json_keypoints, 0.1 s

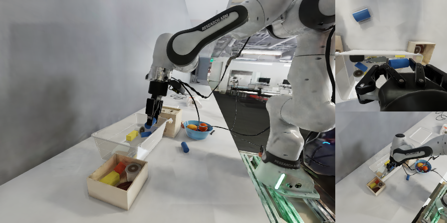R 543 140 161, 5 22 -97, -4 97 22, 63. Camera 358 622 366, 24 -93 -28, -96 -27 8
{"arm": {"points": [536.9, 113.2, 277.3, 544.9, 99.8, 151.4, 541.8, 180.3, 169.7]}}

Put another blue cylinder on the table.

{"arm": {"points": [478.9, 105.9, 274.3, 491.0, 114.7, 153.4, 488.7, 155.6, 163.5]}}
